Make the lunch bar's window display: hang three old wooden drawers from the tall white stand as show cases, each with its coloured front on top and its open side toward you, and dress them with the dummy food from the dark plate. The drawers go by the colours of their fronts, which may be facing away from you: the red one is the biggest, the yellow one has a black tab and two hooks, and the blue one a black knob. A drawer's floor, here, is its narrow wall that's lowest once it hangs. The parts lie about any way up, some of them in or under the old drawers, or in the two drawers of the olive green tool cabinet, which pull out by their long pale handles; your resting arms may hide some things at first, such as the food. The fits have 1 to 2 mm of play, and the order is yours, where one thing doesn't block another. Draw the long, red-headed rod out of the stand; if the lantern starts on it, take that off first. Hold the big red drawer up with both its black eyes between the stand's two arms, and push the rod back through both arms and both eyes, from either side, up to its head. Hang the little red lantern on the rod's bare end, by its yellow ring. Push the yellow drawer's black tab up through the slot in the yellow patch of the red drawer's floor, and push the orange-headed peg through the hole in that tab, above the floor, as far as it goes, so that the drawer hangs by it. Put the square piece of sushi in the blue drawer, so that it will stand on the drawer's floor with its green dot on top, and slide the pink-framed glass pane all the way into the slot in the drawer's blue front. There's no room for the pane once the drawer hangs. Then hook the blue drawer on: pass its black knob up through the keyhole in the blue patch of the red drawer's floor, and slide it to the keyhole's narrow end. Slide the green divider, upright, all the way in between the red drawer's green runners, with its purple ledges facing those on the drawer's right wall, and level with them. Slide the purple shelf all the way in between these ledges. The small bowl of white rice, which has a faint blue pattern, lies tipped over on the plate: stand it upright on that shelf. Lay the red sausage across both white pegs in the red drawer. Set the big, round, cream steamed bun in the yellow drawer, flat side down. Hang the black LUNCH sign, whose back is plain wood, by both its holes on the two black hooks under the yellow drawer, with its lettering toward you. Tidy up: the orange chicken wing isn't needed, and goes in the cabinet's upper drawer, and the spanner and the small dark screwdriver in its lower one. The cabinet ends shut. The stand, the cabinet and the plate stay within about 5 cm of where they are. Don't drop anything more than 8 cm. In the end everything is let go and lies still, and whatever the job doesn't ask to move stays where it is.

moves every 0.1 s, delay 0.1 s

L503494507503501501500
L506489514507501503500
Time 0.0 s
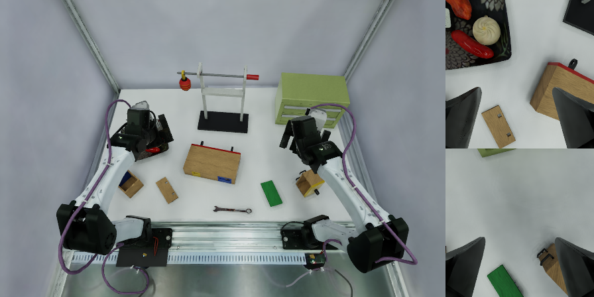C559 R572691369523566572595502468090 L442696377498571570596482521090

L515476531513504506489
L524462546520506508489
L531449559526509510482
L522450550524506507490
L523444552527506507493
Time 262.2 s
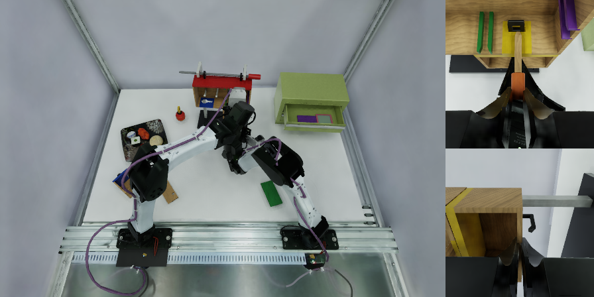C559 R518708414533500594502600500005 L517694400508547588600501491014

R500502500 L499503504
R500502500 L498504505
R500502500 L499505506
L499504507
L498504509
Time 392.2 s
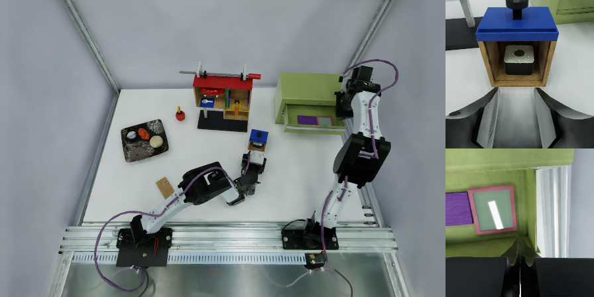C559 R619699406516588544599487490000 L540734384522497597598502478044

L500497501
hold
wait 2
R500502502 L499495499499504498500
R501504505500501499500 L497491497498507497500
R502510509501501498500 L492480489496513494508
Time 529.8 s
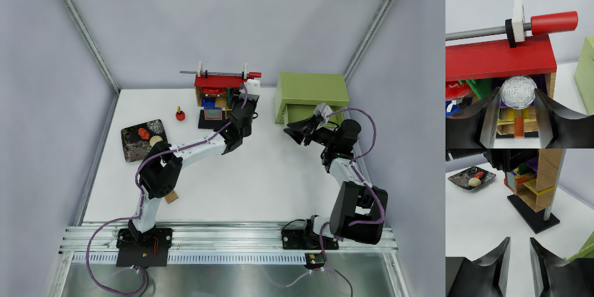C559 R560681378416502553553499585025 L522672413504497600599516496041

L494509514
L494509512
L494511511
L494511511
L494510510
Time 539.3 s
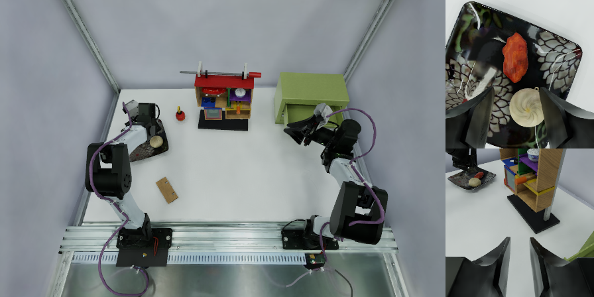C559 R560681378416502553553499585025 L416722402452567557575498566058

L497500499
L498501498
L498500498
L499500499
hold
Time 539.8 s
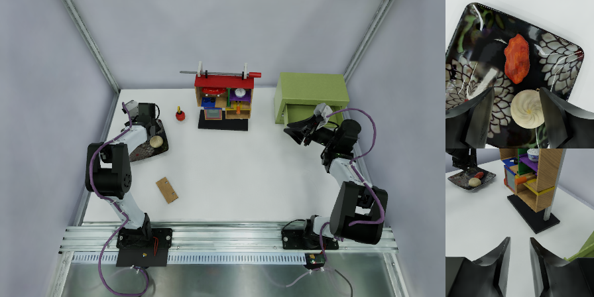C559 R560681378416502553553499585025 L416722402451567556574498567058

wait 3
L499504502
L498507505501501500500
L495515510
L492521513
L491525512
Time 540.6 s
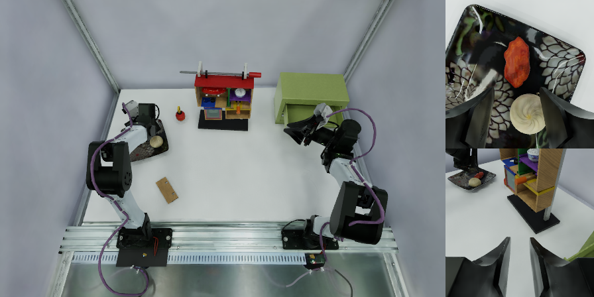C559 R560681378416502553553499585025 L414724404450566556574498568058

L492525511
L495519509500504500500
L498515507499504499500
L500513505499504499500
L502512503499504499500
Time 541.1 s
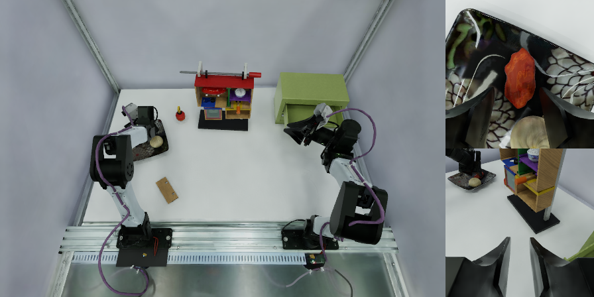C559 R560681378416502553553499585025 L410732407448566555572499569058

L503509503499504499500
L503507502499504499500
L503506501499504498500
L503505500499504498500
L504504500499504498500
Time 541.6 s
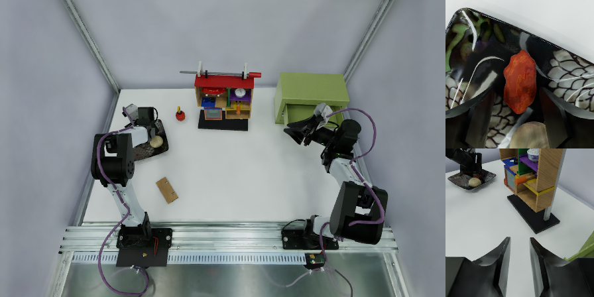C559 R560681378416502553553499585025 L410734408448566555572499569058

L504504500499504499500
L505504500498504499495
L504504499498504499495
L503504498498503499495
L502503498499502499493
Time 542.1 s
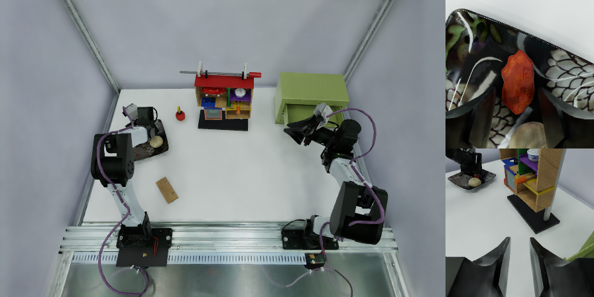C559 R560681378416502553553499585025 L410734408450566556574499567053

L501503498499500500495
L500502498499500500493
L499501499500499500493
L499500499500499500495
L499500499500499500493
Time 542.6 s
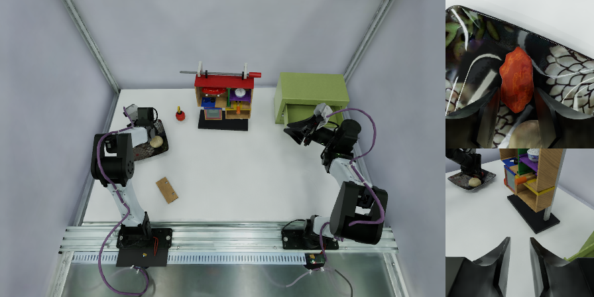C559 R560681378416502553553499585025 L411735408452567556575499566043

L499500499500499500493
L499500499500499500493
L499500499500499500493
L499500499500499500495
L499500499500500500495
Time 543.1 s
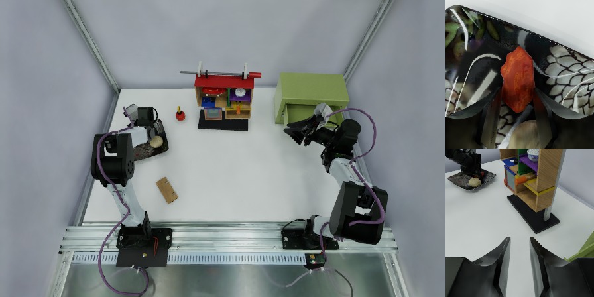C559 R560681378416502553553499585025 L411735408452567556575499566039

L501498499499500500506
L502496498
L503489496
L503481495498500500500
L505471492
L507461491
L510451493
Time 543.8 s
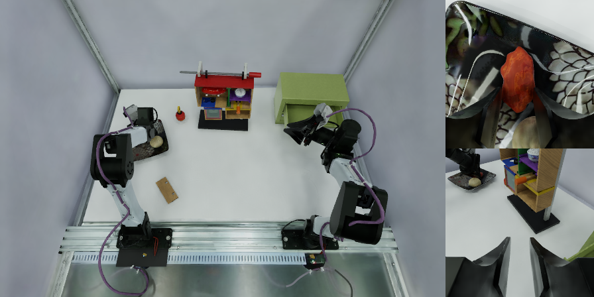C559 R560681378416502553553499585025 L411735405452569554575501566039

L512442499504500501500
L512444504507500501500
L512451506507500501500
L509464506506500501500
L506472506505500501500
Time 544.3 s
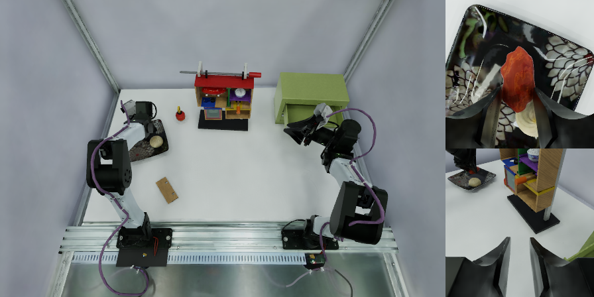C559 R560681378416502553553499585025 L413725403452570553575501566039

L505474506506500501500
L505473507506500501500
L505472508507500501500
L505472508507500501500
L504474509507500501500
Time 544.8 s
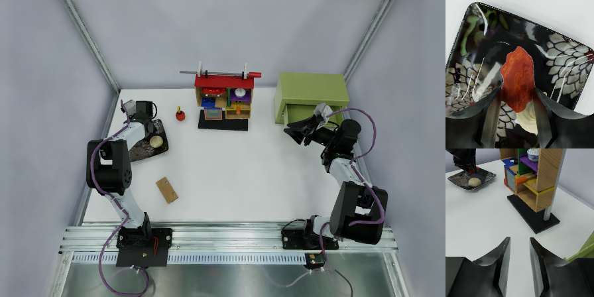C559 R560681378416502553553499585025 L413724403452570552575502566039

L502480507505500501500
L500491504
hold
L500505498
L501505499
